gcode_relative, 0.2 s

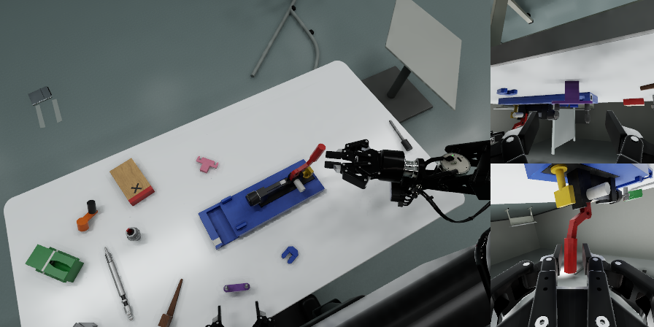R 368 -186 131, 62 76 -18, -74 65 18, 29. L 179 163 54, 79 -30 -53, 36 93 0, 79. Camera 136 167 847, 40 -20 -89, -45 -89 0

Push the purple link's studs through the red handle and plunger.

T1 G91 G1 X0.0 Y0.0 Z0.0 A0.0 B0.0 C0.0 S29.7
T2 G91 G1 X11.1 Y-4.8 Z-8.8 A0.0 B0.0 C0.0 S79.6
